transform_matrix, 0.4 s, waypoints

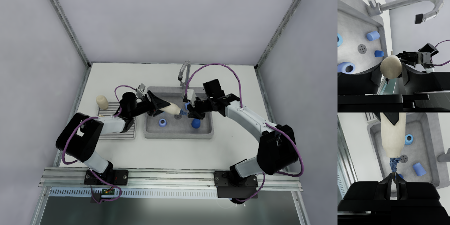R 278 -86 143, 18 71 -68, 97 -24 0, 11. L 311 31 170, 52 -84 -17, -7 -25 97, 52. Camera -169 15 931, 50 0 -86, 1 -100 1
right matrix: 0.164 0.970 0.176 0.278 0.658 -0.241 0.713 -0.086 0.735 -0.001 -0.678 0.143; gripper: 0.011
left matrix: 0.851 -0.072 0.520 0.311 0.490 -0.247 -0.836 0.031 0.189 0.966 -0.174 0.170; gripper: 0.052

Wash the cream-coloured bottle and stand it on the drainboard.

right matrix: 0.139 0.975 0.175 0.283 0.653 -0.222 0.724 -0.080 0.744 0.014 -0.668 0.151; gripper: 0.000
left matrix: 0.850 -0.074 0.522 0.311 0.492 -0.247 -0.835 0.031 0.191 0.966 -0.173 0.170; gripper: 0.010
